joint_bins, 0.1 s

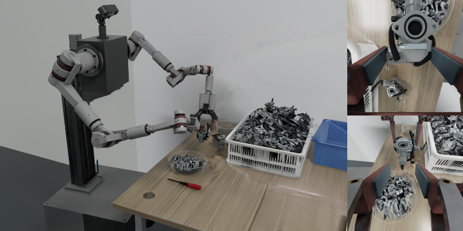R joints 143 -75 -97 -58 73 102 -73, 638 -160 227, 2 82 -57, 100 -3 0, 44. L joints -145 -104 143 -60 -44 95 36, 648 -11 183, -2 -20 -98, -100 3 1, 66. Torso joints 547. Base. Head 0 54. Camera 1038 -1708 892, -30 89 -34, 95 32 0

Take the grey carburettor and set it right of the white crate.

128 128 128 128 128 128 128 144 128 128 128 128 128 128 128 82 128 128 128 128 128 128
